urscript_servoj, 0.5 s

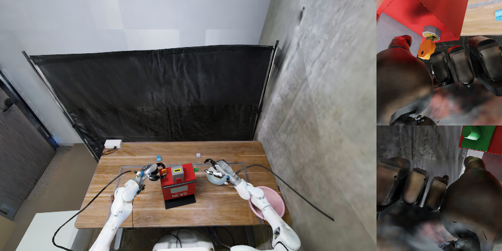R joints -41 -66 -29 -91 -20 41 -36, 556 -167 312, 32 89 -33, -69 -2 -73, 41, tips 1 -132 245, 2 -182 245, 13 -140 144, 30 -147 140, 45 -146 122. L joints 55 41 2 -140 17 32 -42, 522 102 315, 14 -69 -71, 98 19 0, 34, tips -41 137 239, -41 180 239, -17 145 148, 0 151 137, 18 158 128. Camera -85 -9 1340, 71 -4 -71, -5 -100 1
servoj([-0.7213, -1.1586, -0.5136, -1.5874, -0.3490, 0.7104, -0.6283]) # right
rq_move(145) # right
set_thumb([0.001, -0.132, 0.245]) # right
set_index([0.002, -0.182, 0.245]) # right
set_middle([0.013, -0.140, 0.144]) # right
set_ring([0.030, -0.147, 0.140]) # right
set_little([0.045, -0.146, 0.122]) # right
servoj([0.9630, 0.7078, 0.0308, -2.4351, 0.3052, 0.5657, -0.7272]) # left
rq_move(165) # left
set_thumb([-0.041, 0.137, 0.239]) # left
set_index([-0.041, 0.180, 0.239]) # left
set_middle([-0.017, 0.145, 0.148]) # left
set_ring([0.000, 0.151, 0.137]) # left
set_little([0.018, 0.158, 0.128]) # left

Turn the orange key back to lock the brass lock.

servoj([-0.8547, -1.1824, -0.3825, -1.8928, -0.3036, 0.3967, -0.6850]) # right
rq_move(138) # right
servoj([0.9351, 0.7155, 0.0430, -2.4108, 0.3009, 0.5490, -0.7389]) # left
rq_move(168) # left
